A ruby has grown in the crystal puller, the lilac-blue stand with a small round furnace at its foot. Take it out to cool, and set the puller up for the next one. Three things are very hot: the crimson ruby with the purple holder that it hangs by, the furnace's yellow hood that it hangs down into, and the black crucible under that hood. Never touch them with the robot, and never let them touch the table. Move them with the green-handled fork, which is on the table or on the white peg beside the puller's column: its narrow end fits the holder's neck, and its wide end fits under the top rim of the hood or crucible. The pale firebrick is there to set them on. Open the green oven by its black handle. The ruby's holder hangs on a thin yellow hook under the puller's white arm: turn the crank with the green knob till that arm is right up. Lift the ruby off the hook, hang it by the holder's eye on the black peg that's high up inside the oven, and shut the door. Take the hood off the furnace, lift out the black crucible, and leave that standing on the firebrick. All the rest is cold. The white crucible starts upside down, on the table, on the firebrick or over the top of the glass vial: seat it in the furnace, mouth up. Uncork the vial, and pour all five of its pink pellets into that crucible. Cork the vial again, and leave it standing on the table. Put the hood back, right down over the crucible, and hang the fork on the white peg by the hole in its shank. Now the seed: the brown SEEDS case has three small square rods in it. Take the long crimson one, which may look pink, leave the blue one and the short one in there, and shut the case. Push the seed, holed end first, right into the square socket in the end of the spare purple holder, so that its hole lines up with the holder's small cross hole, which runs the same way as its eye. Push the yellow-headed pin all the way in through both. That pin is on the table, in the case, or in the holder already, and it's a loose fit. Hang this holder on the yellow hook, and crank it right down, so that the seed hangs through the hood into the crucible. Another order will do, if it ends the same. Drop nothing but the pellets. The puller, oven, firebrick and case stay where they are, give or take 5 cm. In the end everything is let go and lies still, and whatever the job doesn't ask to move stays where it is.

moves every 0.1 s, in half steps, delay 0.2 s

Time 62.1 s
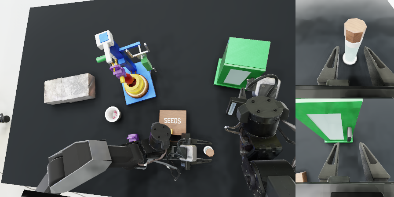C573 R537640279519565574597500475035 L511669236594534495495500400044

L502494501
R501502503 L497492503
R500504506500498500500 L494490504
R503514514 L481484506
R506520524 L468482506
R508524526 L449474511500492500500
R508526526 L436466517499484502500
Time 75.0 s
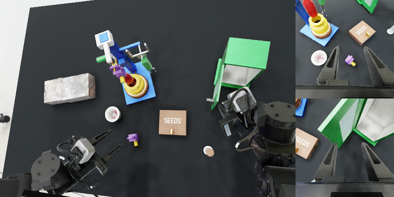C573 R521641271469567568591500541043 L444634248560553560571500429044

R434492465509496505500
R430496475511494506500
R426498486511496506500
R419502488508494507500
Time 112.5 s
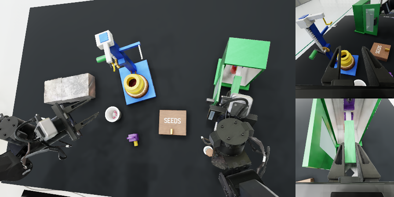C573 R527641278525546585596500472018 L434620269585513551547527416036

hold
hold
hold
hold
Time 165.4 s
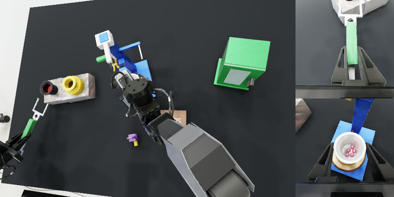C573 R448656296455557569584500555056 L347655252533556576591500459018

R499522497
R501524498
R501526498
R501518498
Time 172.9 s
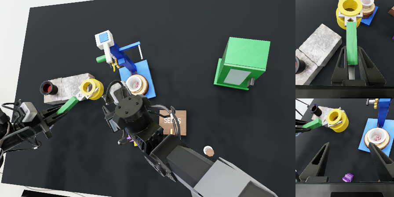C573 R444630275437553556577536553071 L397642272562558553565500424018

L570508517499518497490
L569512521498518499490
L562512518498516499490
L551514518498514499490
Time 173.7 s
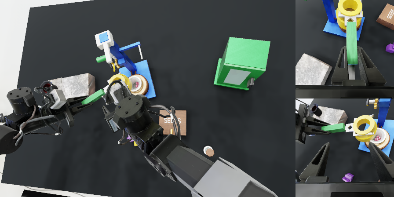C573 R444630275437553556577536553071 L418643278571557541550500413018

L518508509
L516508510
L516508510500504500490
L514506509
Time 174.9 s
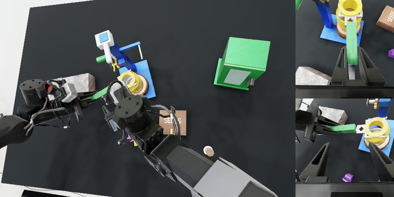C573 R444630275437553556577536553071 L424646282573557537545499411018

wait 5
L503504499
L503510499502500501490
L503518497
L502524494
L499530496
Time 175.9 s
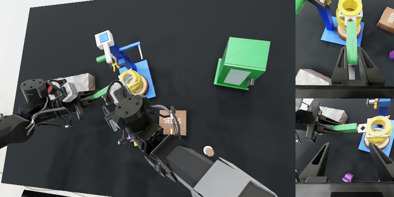C573 R444630275437553556577536553071 L425646283574556537545501411018

L497530497
L497524497
L496520499
L496518499
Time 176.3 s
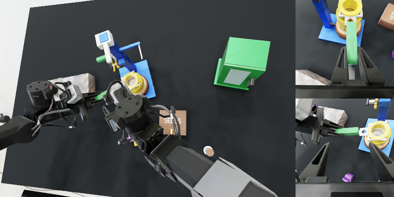C573 R444630275437553556577536553071 L426650282574556537544501410018

L496516499
L496516499
L496518499
L496516501
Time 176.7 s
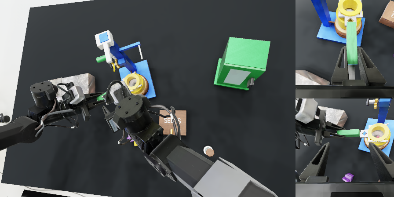C573 R444630275437553556577536553071 L426653282574556537544501410018

L494514498
L494510498
L494508498
L494508498
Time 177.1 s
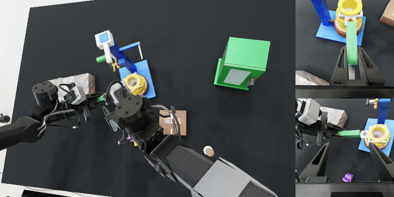C573 R444630275437553556577536553071 L426654282574556537544501410018

L494508498
L496506499
hold
hold
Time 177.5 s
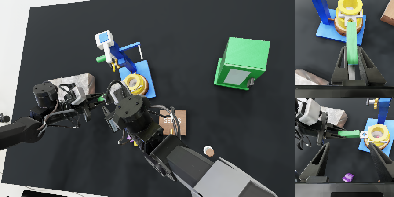C573 R444630275437553556577536553071 L426655282574556537544501410018

hold
L500502500
L500504500
L496502499
L492498497
L489496496
L488496493
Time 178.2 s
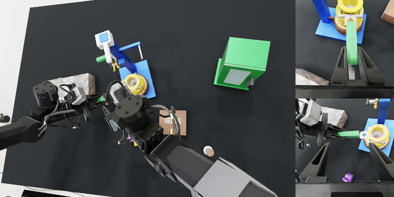C573 R444630275437553556577536553071 L425656282574557537545500410018

L486496493
L484496492
L484496492
L483496494
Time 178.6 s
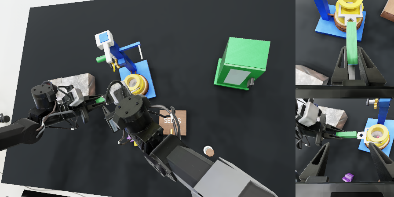C573 R444630275437553556577536553071 L423656281574557536544500410018

L480494491
L478496490
L472496488
L472494488
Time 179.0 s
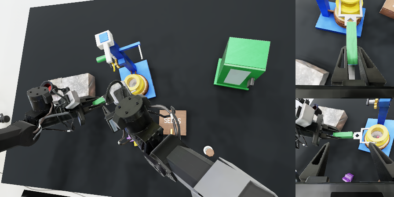C573 R444630275437553556577536553071 L420656279574557536544500410018

L474494490
L477494492
L481494493
L486494493
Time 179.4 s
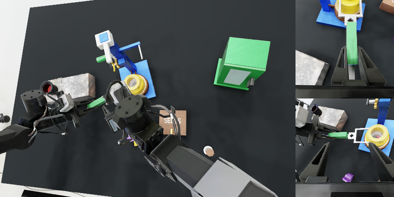C573 R444630275437553556577536553071 L415656277574557536544500410018

L488494493
L491492497
L490492498
L491492497
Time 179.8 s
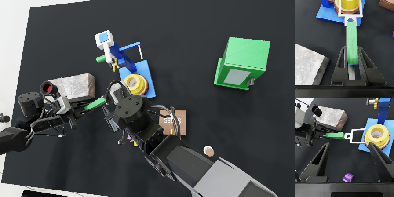C573 R444630275437553556577536553071 L412657275573558536544499410018

L494494498
L497492501
L501492503
L501494503
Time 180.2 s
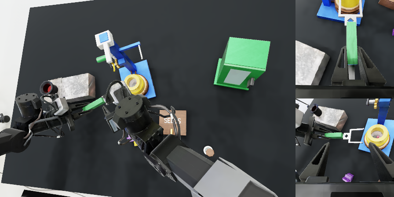C573 R444630275437553556577536553071 L411656274573558536545499410018

L502494501
L501494503
L500494500
L500496500
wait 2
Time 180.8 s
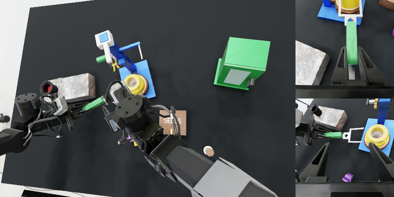C573 R444630275437553556577536553071 L411656275573557537545500410018

hold
R500500494491510512468 L506486483518504504490
R500498487483522524468 L510470467534506512490
R499496478475530534481 L523452453549510518490
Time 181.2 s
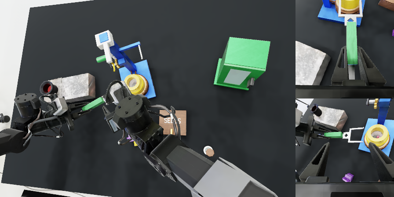C573 R444630275436553556577538551065 L410655274573557538544503410018

R497494473470534540500 L536436453560514517490
R498492471470536540500 L547432459564518517490
R498492471470538542500 L552434468563518519490
R495492473470538542500 L559440479560516517490
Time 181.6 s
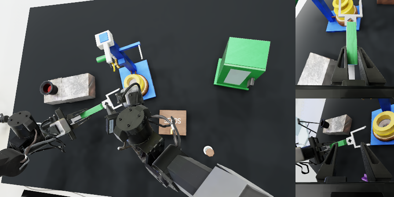C573 R444629272438547562572566522040 L414647268569550553535541416018

R496492471470538542500 L562446486556516516490
R495492473472536541500 L561454497546514514490
R495494473473534539500 L556464503538512512490
R494498475475530534500 L546476508527508508490
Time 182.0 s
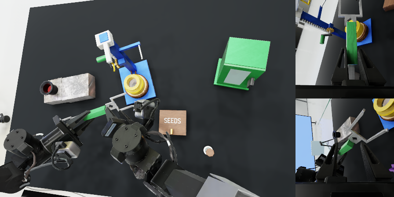C573 R444627267443543570548587485040 L424634266568533565519578441018

R494500476477526528500 L536484511518506504490
R493500483484518522500 L524494509509504503490
R495500485488512517500 L516498508506502502490
R497504490492510510500 L509502503
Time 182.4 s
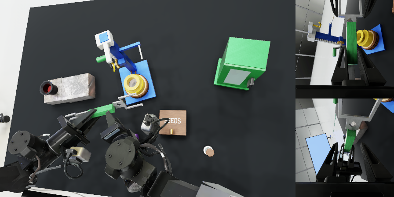C573 R444625263449542575519591462040 L432629267570525567511589455018

R496504492497504503500 L506504502
R498506495 L504504499
R499506497 L504504499
R499504497 L504504499
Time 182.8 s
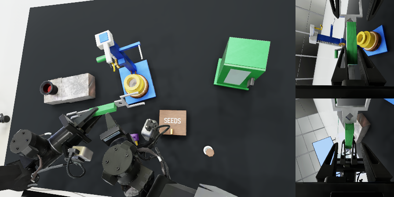C573 R443624262450542576511590457040 L433628268570524567511590457018

R499504497 L504504501
R498504499
hold
hold
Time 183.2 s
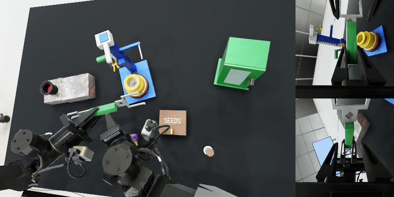C573 R443625262450542576511590457040 L433629268570524567511590457018

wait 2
R497502509
R493506521
R488512528
R490514528
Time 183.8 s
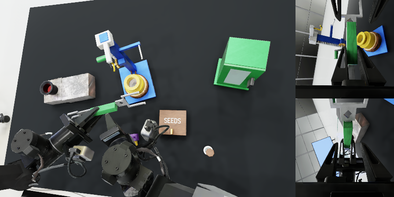C573 R443625262450542576511590457040 L433629268570524567511590457018

R490514522
R495508515
R495506513500502500500
R497506514
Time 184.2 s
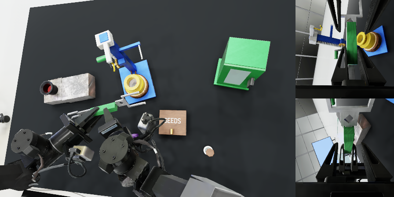C573 R440627266450543576511590457040 L433629268570524567511590457018

R495508515
R495508515
R495504515
R497504514
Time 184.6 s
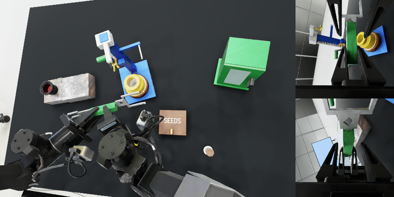C573 R439629268451543576511589457040 L433629268570524567511590457018

R499502508
R502502505
R502502505
R502502505
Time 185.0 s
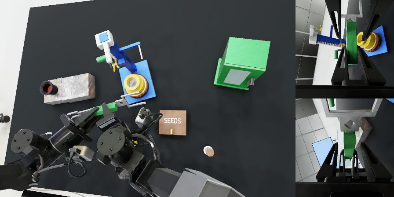C573 R438629269451543576511590457040 L433629268570524567511590457018

R501500503
hold
hold
R499500502503500499460
R500500500501500498460
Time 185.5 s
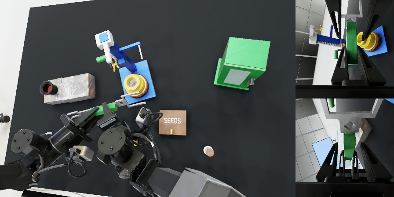C573 R439629270451543576510590457040 L433629268570524567511590457018

R500500500500502500475
R500500500500500500483
R500500500500500500483
R500500500500500500483
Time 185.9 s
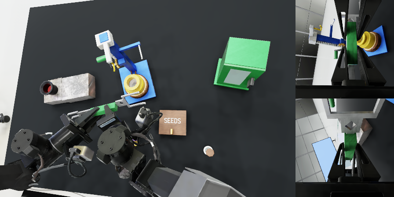C573 R438629270451542576511590457018 L433629268570524567511590457018

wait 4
L500500500500500500520
L500500500500500500520
L498500499500500500515
hold
hold
hold
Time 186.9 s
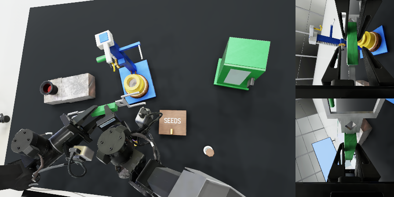C573 R438629270451542576511590457018 L433629268570524567510590457036

hold
L495500496
L493498491
L483494483
L475488480
L472486477
L474486478
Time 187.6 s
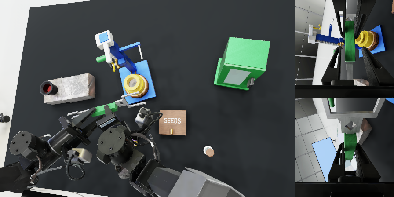C573 R438629270451542576511590457018 L432629266570525567510590457036

R516502502505498493490 L480490484
R535504502509496486490 L488492493
R569506508520492473490 L492494497
R595504515529490462490 L496496499
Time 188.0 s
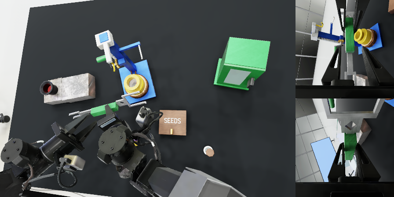C573 R440630270452543576515590459018 L428628262570524567510590457036

R611506523532490454490
R612504526533488450490
R597506531534490446490
R583508536534490446490
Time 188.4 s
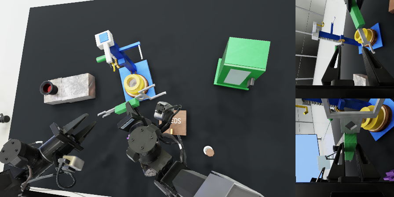C573 R457632273457541580546587481018 L427627262570524567510590457036

R555510541530490447490
R538512548528492446490
R515510548524492451490
R502514548520494456490
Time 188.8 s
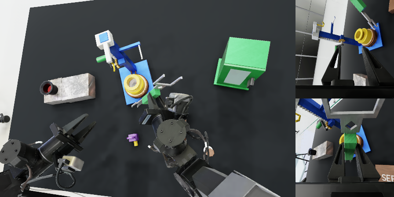C573 R471634280465537586578562505018 L427627262570524567510590457036

R490512545519494460490
R484510545516496461490
R477510541513494464490
R471510538512494466490
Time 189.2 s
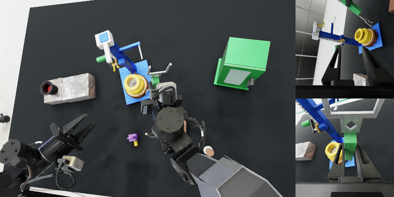C573 R472635290472534590593531518017 L427627262570524567510590457036

R474510531511496470490
R476510525508496477490
R481506517505496487490
R488502509503498492490
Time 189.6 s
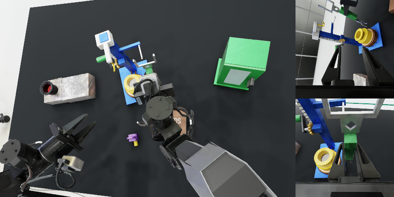C573 R468636297477532592597506522017 L427627262570524567510590457036

R493500502
R496500501
R496500499
R496498499
